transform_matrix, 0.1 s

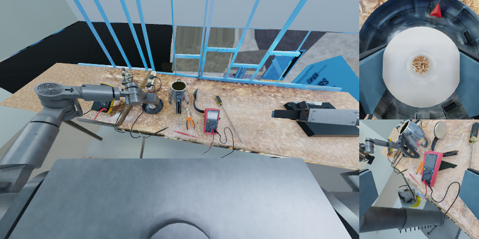R 315 -408 278, 43 77 -47, 42 -63 -66, 82. L 577 210 48, 42 -5 -91, -13 -99 -1, 52. Base. Head 0 58. Camera 76 -1 625, 53 0 -85, 0 -100 0
right matrix: 0.801 0.418 0.428 0.315 -0.086 -0.627 0.774 -0.408 0.592 -0.657 -0.467 0.278; gripper: 0.082
left matrix: 0.897 -0.134 0.421 0.577 -0.126 -0.991 -0.047 0.210 0.423 -0.011 -0.906 0.048; gripper: 0.052
base: 0.000 0.000 0.000
head: 0.001 1.012

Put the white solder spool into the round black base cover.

right matrix: 0.801 0.419 0.428 0.315 -0.087 -0.626 0.775 -0.408 0.593 -0.658 -0.465 0.278
left matrix: 0.898 -0.134 0.419 0.577 -0.127 -0.991 -0.045 0.210 0.421 -0.012 -0.907 0.041; gripper: 0.041
